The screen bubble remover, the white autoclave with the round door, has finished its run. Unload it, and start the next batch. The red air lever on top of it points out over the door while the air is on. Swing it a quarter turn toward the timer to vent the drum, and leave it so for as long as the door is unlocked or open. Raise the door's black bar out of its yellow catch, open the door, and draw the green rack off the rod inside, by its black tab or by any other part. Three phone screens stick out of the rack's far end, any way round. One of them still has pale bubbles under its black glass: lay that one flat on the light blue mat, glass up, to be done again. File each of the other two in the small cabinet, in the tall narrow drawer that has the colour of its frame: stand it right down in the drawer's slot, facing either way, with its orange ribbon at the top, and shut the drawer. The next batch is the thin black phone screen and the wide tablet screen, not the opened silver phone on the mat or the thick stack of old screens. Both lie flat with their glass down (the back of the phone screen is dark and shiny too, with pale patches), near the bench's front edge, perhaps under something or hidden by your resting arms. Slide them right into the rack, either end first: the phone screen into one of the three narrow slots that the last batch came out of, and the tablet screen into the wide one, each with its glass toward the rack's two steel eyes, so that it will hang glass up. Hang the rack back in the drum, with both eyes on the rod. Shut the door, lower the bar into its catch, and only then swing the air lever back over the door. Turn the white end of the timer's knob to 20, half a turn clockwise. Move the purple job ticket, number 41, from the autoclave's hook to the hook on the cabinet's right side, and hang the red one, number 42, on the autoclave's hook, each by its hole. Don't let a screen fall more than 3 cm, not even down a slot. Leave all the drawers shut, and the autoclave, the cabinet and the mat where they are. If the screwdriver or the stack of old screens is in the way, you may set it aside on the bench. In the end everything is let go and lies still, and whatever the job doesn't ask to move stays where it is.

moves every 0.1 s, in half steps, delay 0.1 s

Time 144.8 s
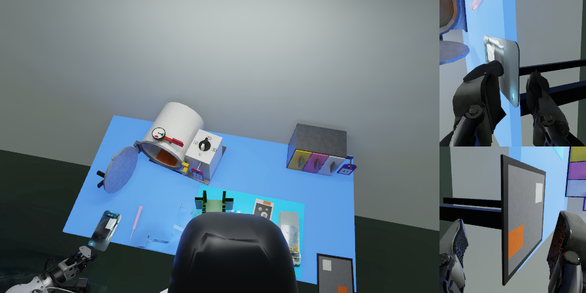C561 R604790259462536585506409542075e606696174 L390789300565538565487591460020e375697223

R509520539500500500484
R506500528500500500484
R503482518500500500484
R501468508500500500484
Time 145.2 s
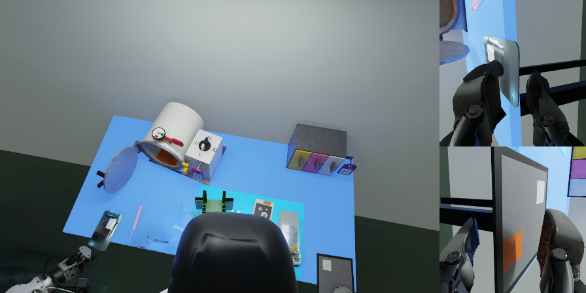C561 R606791265462536585507409542051e608699176 L390789300565538565487591460020e375697223

R500464504500500500484
R500458502500500500490
R502456504500500500495
R502458504
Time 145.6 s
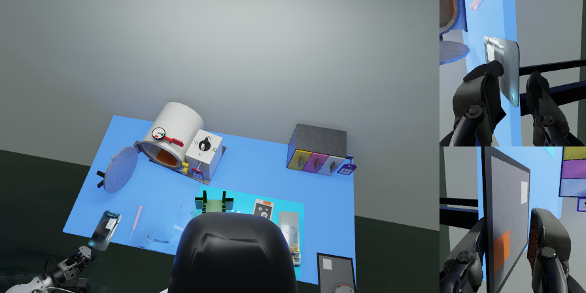C561 R606783266462536585507409541035e609693175 L390789300565538565487591460020e375697223

R502462502e508462499
R500478500e508474501
R498494498
hold
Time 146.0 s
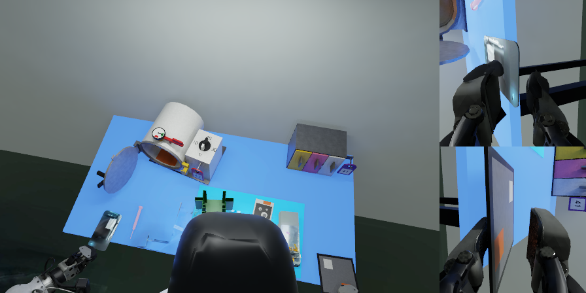C561 R606779267462536585507409542035e609688174 L390789300565538565487591460020e375697223

hold
R500498502500500500466
R500498502500500500466
R500498502500500500479
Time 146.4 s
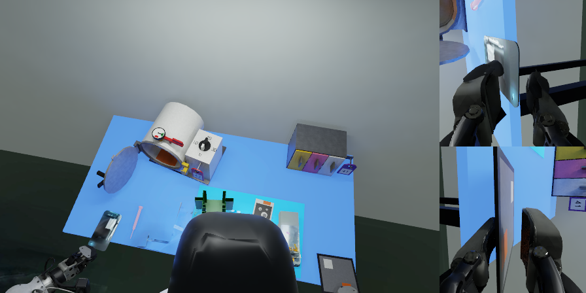C561 R606779267462536585507409542012e609688174 L390789300565538565487591460020e375697223

hold
hold
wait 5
R500474502
R498446502498500502498
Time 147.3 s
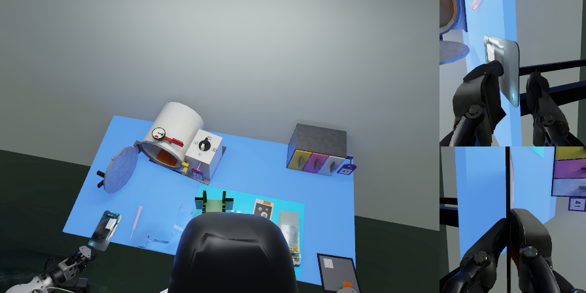C561 R606778267462536585507409542003e609686174 L390789300565538565487591460020e375697223

R487416519483498509498
R476402532469496514498
R458390555461492519498e514386529
R451394564454492523498e519402541
